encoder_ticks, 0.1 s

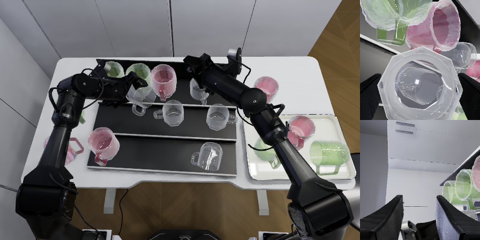R joints 25 96 -89 70 23 12, 448 -16 342, 70 69 -19, -5 -22 -97, 33. L joints -3 98 -95 -33 61 -22, 437 161 229, 47 -46 -75, 28 -73 63, 76. Camera -7 -7 881, 46 3 -89, 2 -100 -2
2327,3145,1035,2848,2310,2181,33,2012,3162,969,1672,2742,1797,76

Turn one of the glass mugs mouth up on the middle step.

2327,3145,1035,2848,2310,2181,32,2025,3193,949,1542,2741,1759,35
